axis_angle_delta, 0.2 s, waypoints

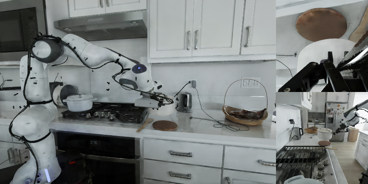R 632 -149 166, 58 34 -74, -52 85 -2, 23. Camera 79 -820 398, 52 84 -14, 85 -53 -1

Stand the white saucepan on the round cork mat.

position: 1.6 -2.0 -4.7; rotation: 0.12 0.74 -0.66 2.6; gripper: 0.0
